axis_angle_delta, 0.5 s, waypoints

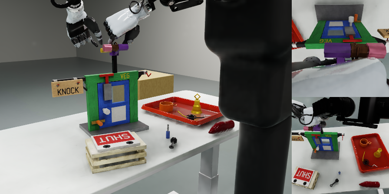R 485 111 316, 34 -1 -94, 13 99 4, 11, tips -29 109 192, -38 154 214, -42 112 160, -63 117 152, -84 123 145. L 531 159 333, -27 -67 -69, 96 -13 -25, 35, tips 22 115 189, 23 187 198, 32 129 148, 54 134 141, 75 138 136. Camera -334 658 391, 74 -62 -25, -64 -77 0

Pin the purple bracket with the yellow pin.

right position: 0.0 0.0 0.0; rotation: 0.21 -0.56 0.80 0.1; gripper: 0.0; thumb: 0.0 0.0 0.0; index: 0.0 0.0 0.0
left position: -1.1 -2.4 -2.5; rotation: -0.01 0.93 -0.36 0.2; gripper: 3.3
